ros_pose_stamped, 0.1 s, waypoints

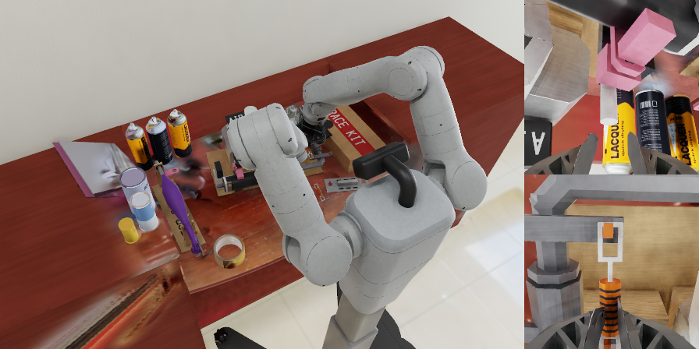R 470 -98 124, 19 -4 -98, 19 98 -1, 11. L 477 149 199, 72 20 -67, -29 96 -2, 24. Camera -363 525 1178, 57 -31 -76, -48 -88 0
right_pose: {position: {x: 0.4697, y: -0.0977, z: 0.1238}, orientation: {x: 0.096, y: 0.990, z: -0.012, w: 0.098}}
right_gripper: {position: 0.0115}
left_pose: {position: {x: 0.4765, y: 0.1486, z: 0.1987}, orientation: {x: -0.138, y: 0.903, z: 0.049, w: 0.404}}
left_gripper: {position: 0.0236}

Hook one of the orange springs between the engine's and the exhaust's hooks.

right_pose: {position: {x: 0.4728, y: -0.0995, z: 0.1241}, orientation: {x: 0.101, y: 0.991, z: -0.010, w: 0.085}}
right_gripper: {position: 0.0000}
left_pose: {position: {x: 0.4775, y: 0.1482, z: 0.1984}, orientation: {x: -0.141, y: 0.902, z: 0.051, w: 0.404}}
left_gripper: {position: 0.0244}
